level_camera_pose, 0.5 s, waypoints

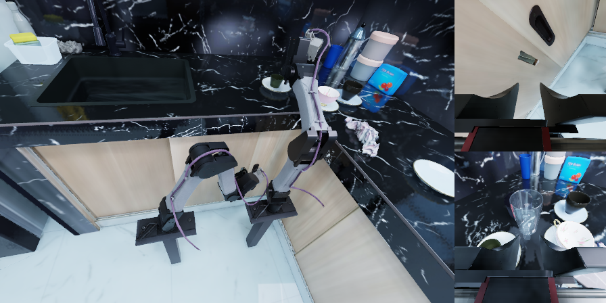R 368 320 794, 65 18 74, 76 -1 -66, 45. L 148 799 574, 26 45 85, 61 61 -51, 49. Camera 416, 8 72 69, 99 -11 0
R592580449565518574576499434045 L537700394526545585561561449049

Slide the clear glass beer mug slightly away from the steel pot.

R593582452564519575576498435045 L537700393526545585561561449050
